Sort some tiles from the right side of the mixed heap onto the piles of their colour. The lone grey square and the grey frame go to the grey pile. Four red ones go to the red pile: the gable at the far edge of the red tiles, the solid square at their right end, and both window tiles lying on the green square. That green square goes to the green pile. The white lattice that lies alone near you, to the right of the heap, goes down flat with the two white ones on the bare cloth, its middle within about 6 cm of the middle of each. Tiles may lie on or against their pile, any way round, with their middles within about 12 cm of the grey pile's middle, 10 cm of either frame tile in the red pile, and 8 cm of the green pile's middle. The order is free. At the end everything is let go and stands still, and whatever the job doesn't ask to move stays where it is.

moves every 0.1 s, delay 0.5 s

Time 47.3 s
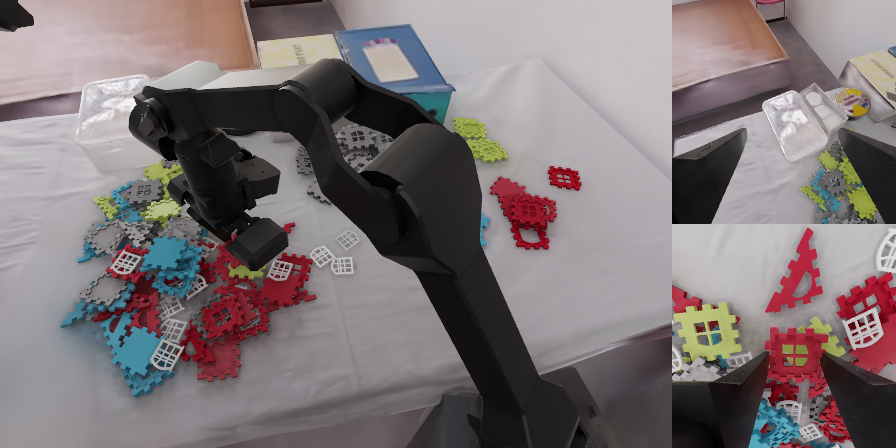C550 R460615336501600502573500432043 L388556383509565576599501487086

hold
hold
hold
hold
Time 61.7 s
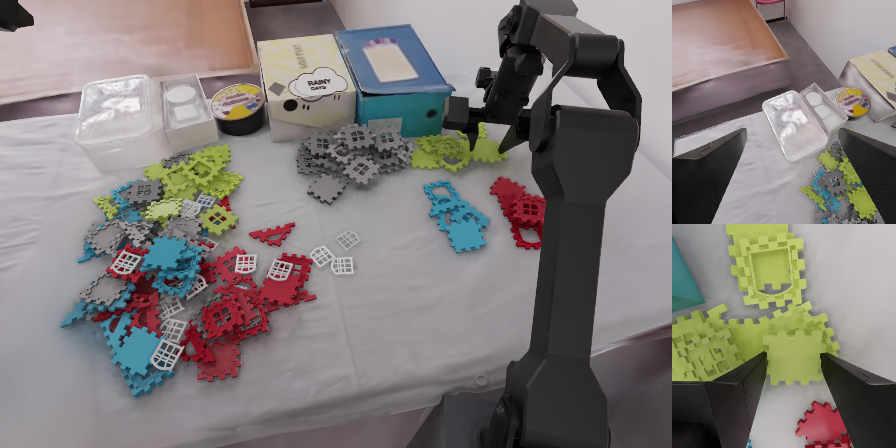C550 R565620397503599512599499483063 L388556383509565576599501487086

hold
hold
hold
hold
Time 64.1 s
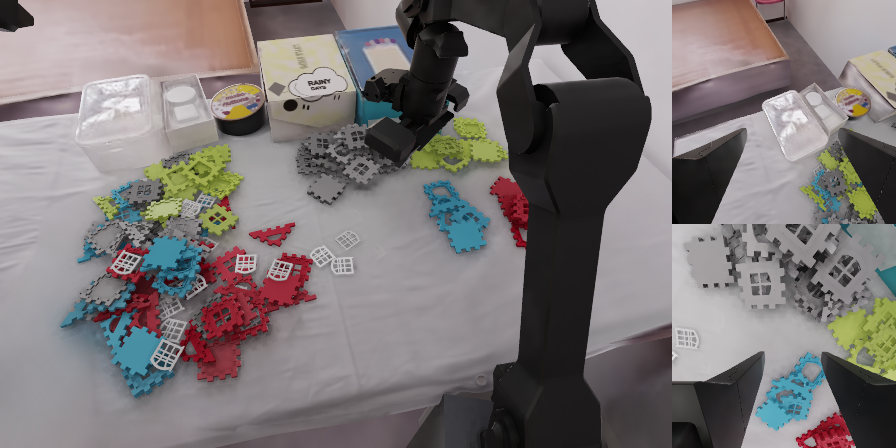C550 R519606372495600504554499584035 L388556383509565576599501487086

R439501468500470498500
R452512475501479499500
R465523482501487499500
R482524492500494499500
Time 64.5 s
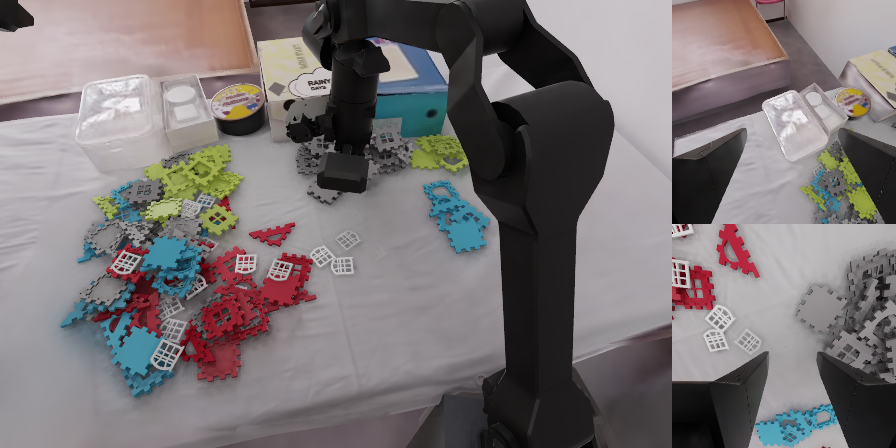C550 R494605358497600501500499600043 L388556383509565576599501487086

R492519497
R499510500
R500503500
hold
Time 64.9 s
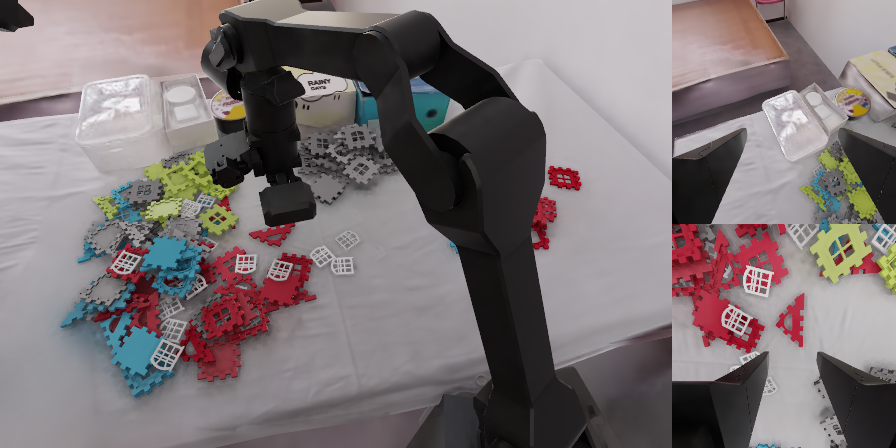C550 R474610348499600501470499595043 L388556383509565576599501487086

hold
hold
hold
hold
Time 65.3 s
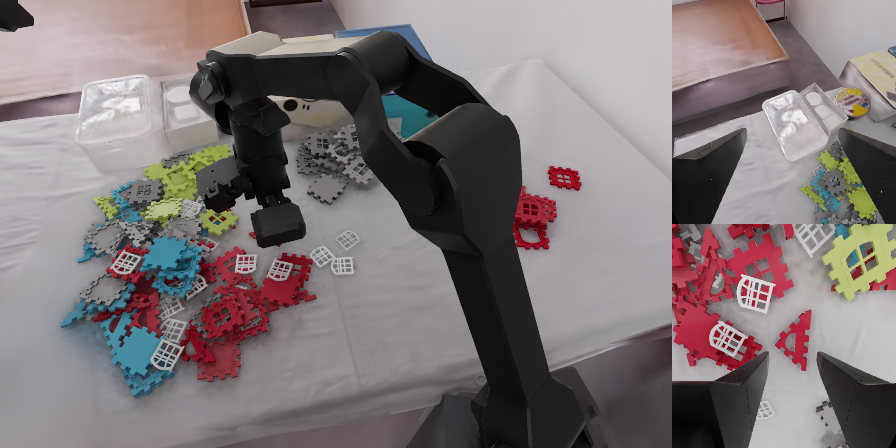C550 R473615347500600500468500595043 L388556383509565576599501487086

hold
R500506501
R499511502
R499517501
R500520501
R500517500
R500510500
R500504500
hold
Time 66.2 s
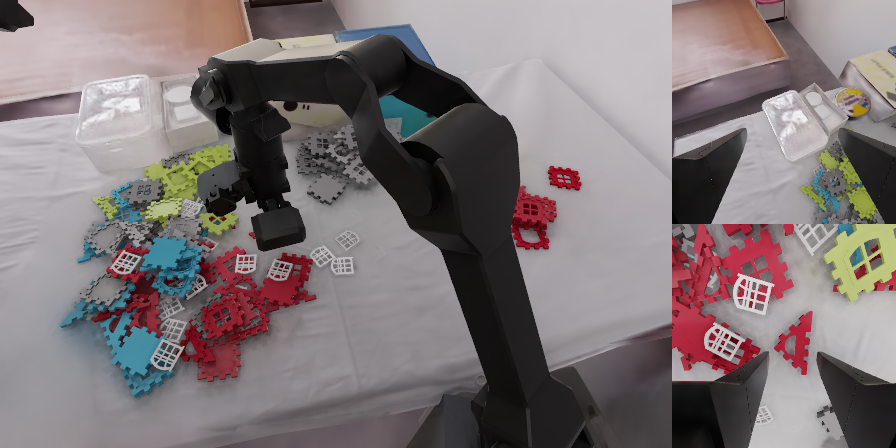C550 R473618347500600501468499595043 L388556383509565576599501487086

R500500500500500500481
R500500500500500500481
R500501500500500500490
R500500500500500500493
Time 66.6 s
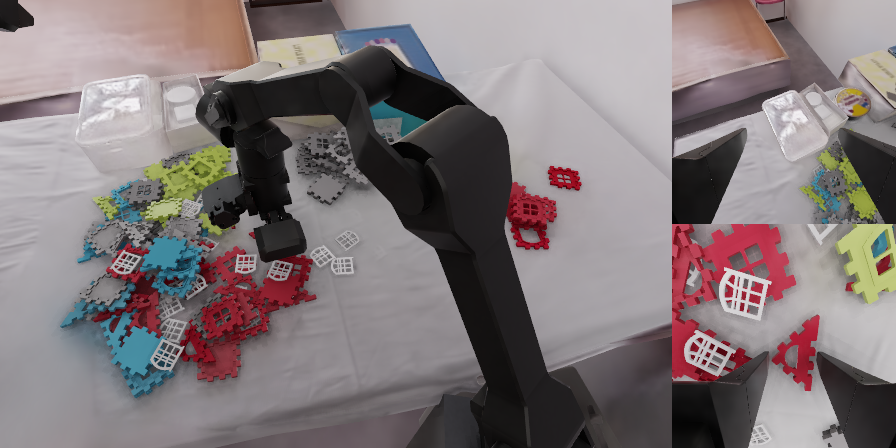C550 R473623347500600501468499595043 L388556383509565576599501487086

R500500500500500500493
R500500499500500500493
R500496500
R500493500
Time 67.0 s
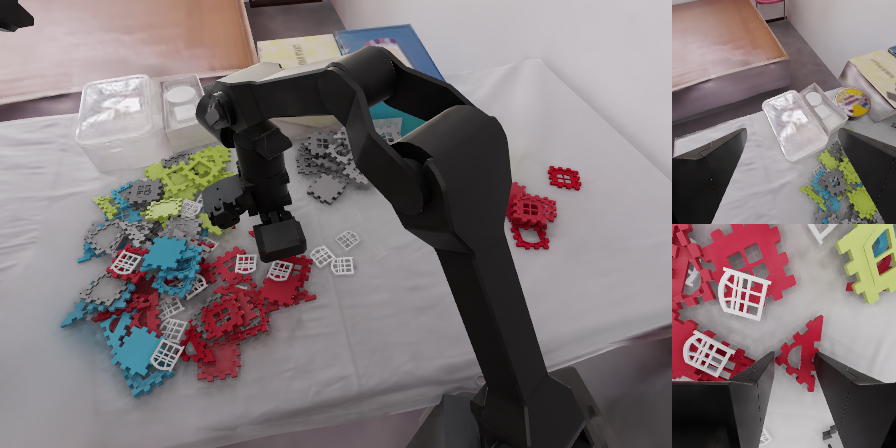C550 R473623347500600501468499595032 L388556383509565576599501487086

R500484500
R500477500
R500480500
R500487500
R500494500
R500497501
hold
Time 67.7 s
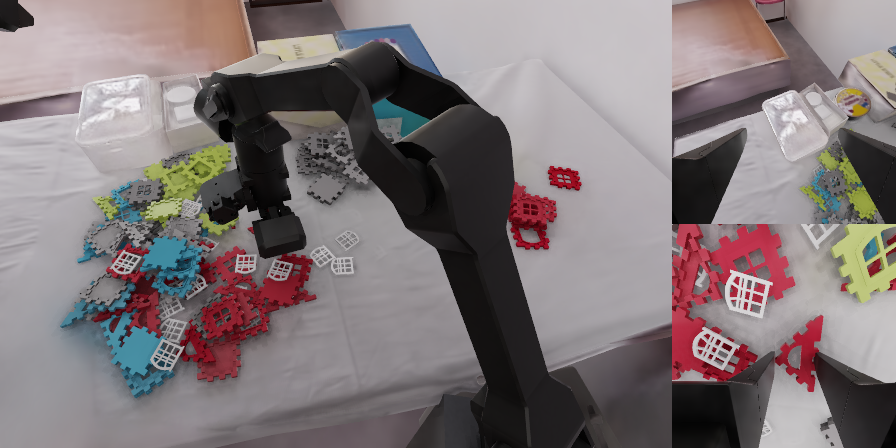C550 R472618347500600501468499595032 L388556383509565576599501487086

hold
hold
hold
R501493500500502500490
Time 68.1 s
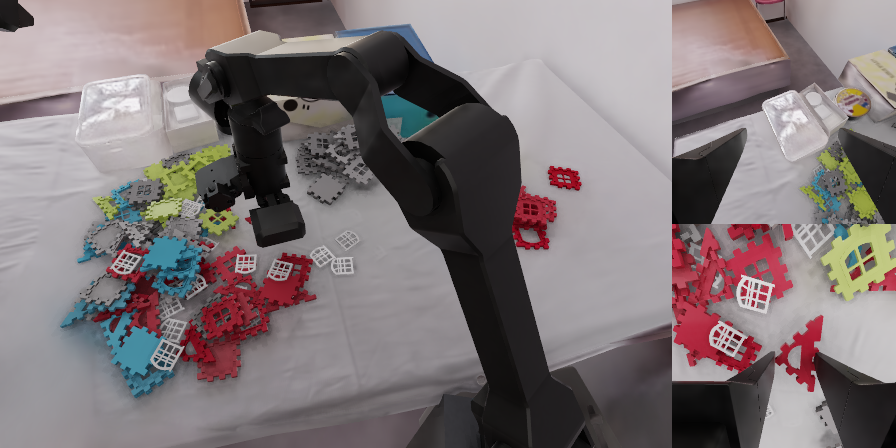C550 R473615347500600501468499595032 L388556383509565576599501487086

R501487499500503500490
R512484501500506500504
R522484502500509500500
R541492504501515499500
R554498504501518499500
R564502505501523499500
R568501507502526499500
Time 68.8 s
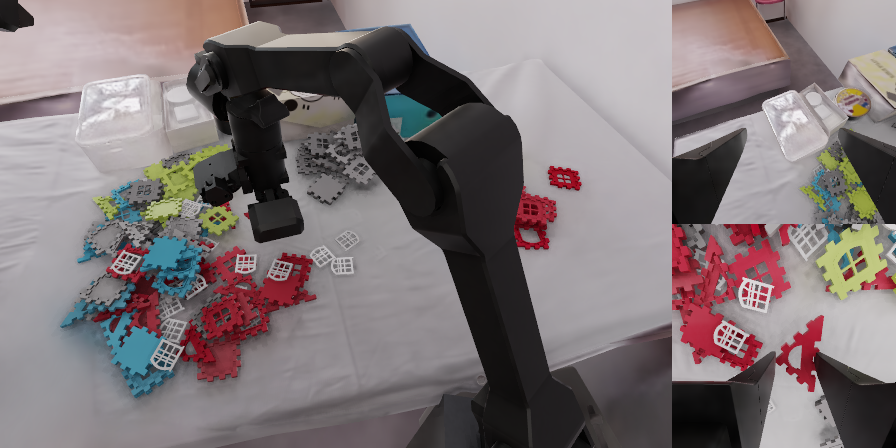C550 R473612347500600501470499596031 L388556383509565576599501487086

R569501506502529499500
R569501506501530499500
R569501506501531499500
R570501506502531499500
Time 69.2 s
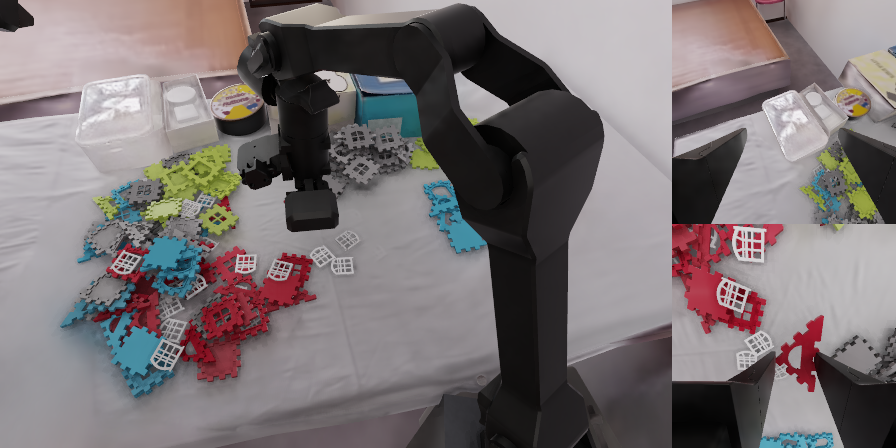C550 R494608349501600501495499600031 L388556383509565576599501487086

R570501505502530498500
R569500506502529498500
R569499505501527499500
R569499506501525499500
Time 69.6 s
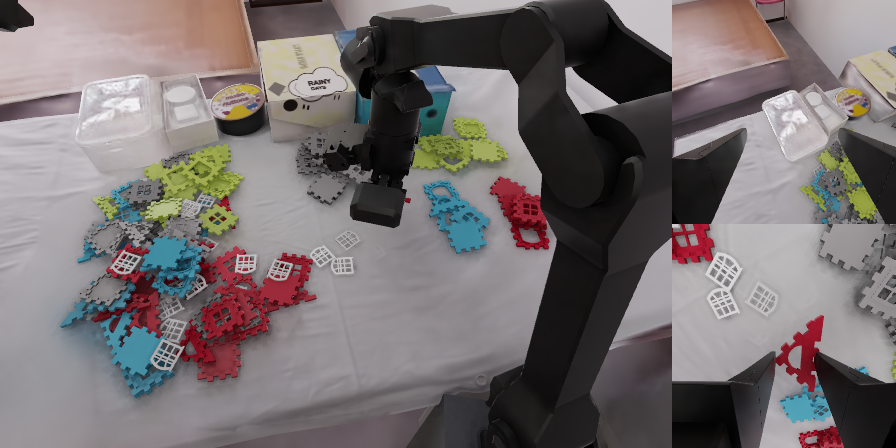C550 R521608352504600503536496593031 L388556383509565576599501487086

R564503506501521499500
R558507505501518499500
R538515503500510499500
R522521502500503500500
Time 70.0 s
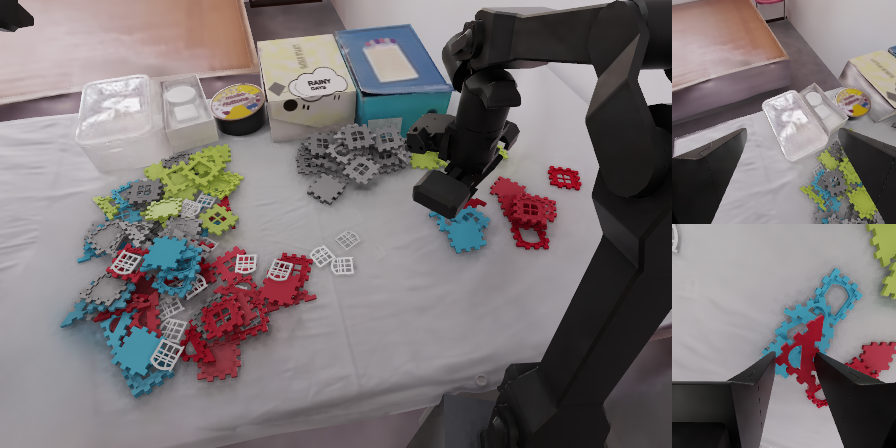C550 R549608355507600503570493571031 L388556383509565576599501487086

R507517502
R502512501
R499505500500500500515
R499502500500500500515
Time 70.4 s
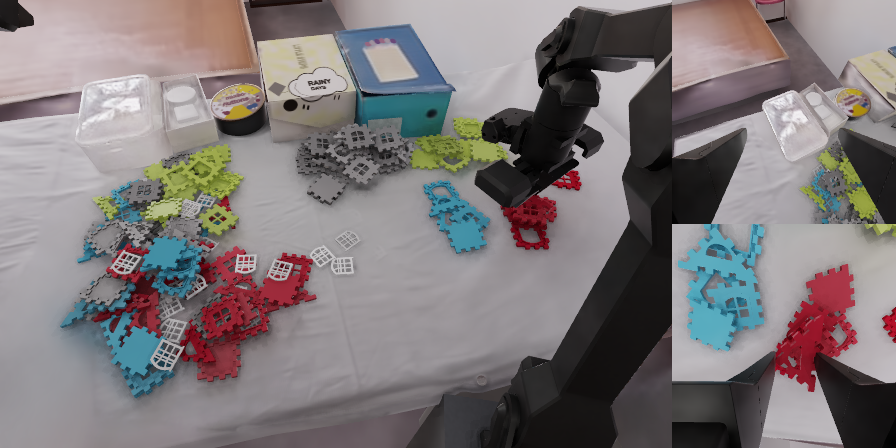C550 R572611357509600502586491551031 L388556383509565576599501487086

R500500500500500500510
hold
hold
hold
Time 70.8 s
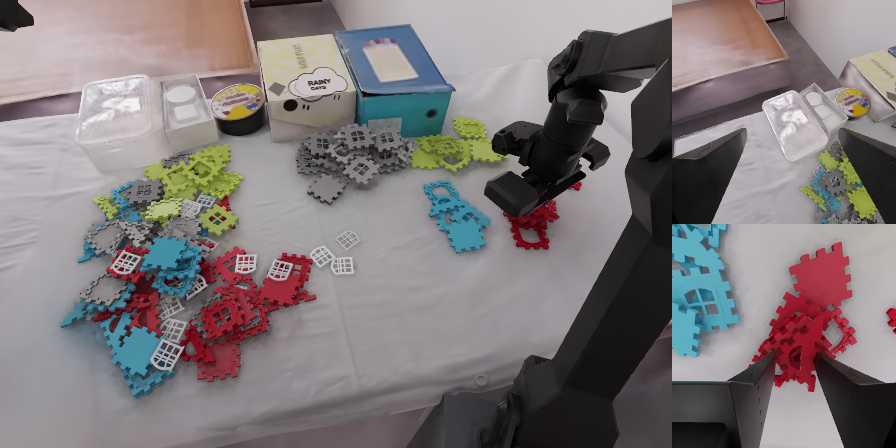C550 R574616357509600502585491552033 L388556383509565576599501487086

hold
hold
hold
hold
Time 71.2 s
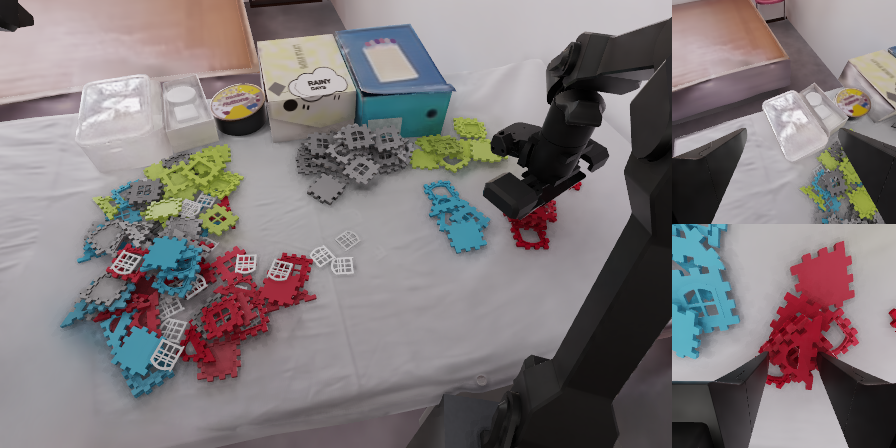C550 R573616357509600502585491552043 L388556383509565576599501487086

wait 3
R500495500
R500489500
R498474498503500503500
R497463494505500506500
R492455481508499509540
R488454468510498511540
R486462465509499511529
R487469468507499508508
R491480478504499505500
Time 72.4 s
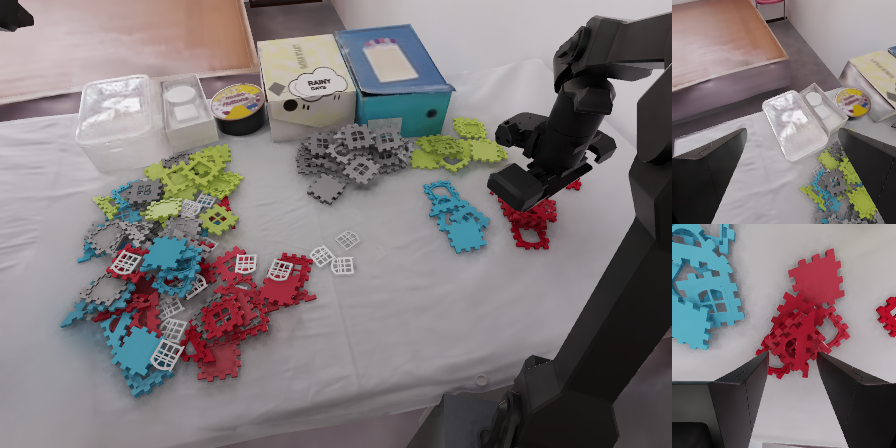C550 R573608356506600505585492551043 L388556383509565576599501487086

R494487486502500503500
R498495495
R499498498
hold
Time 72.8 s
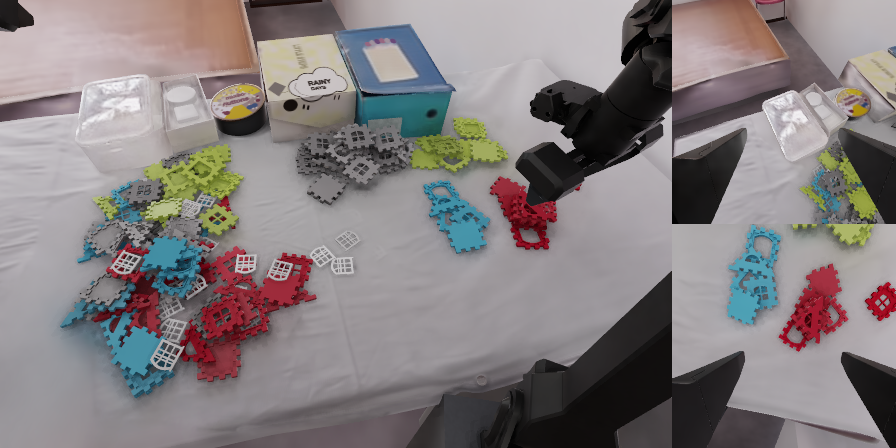C550 R569593345493598516586497552087 L388556383509565576599501487086

hold
hold
hold
hold
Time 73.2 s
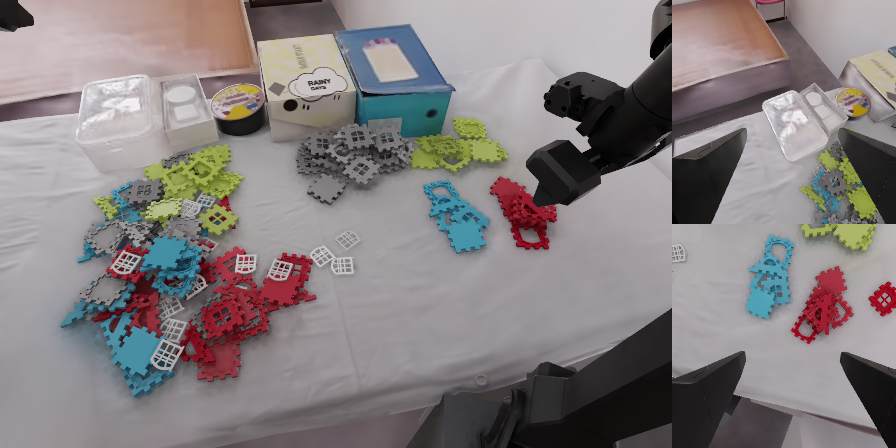C550 R567588340490598519585499552086 L388556383509565576599501487086

hold
hold
hold
hold
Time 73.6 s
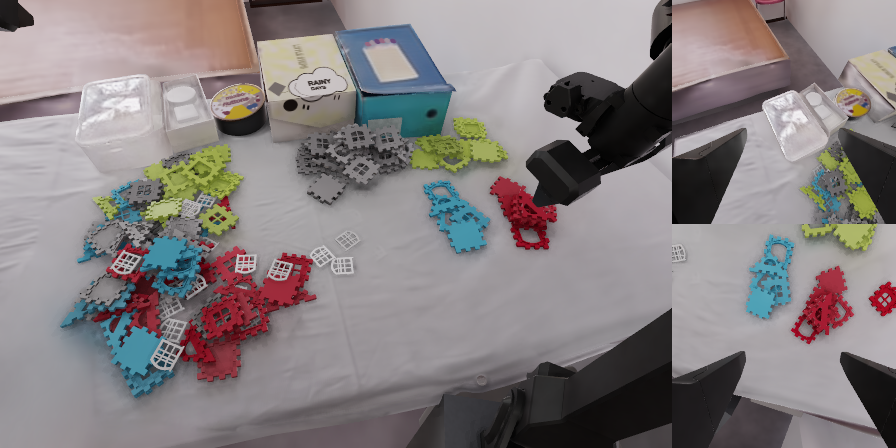C550 R567588340490598519585499552086 L388556383509565576599501487086

hold
hold
hold
hold
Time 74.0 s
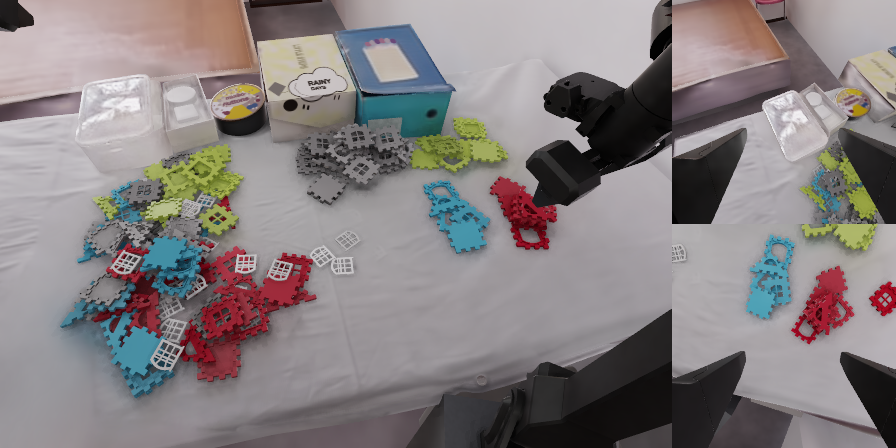C550 R567588340489598519585499552086 L388556383509565576599501487086

done
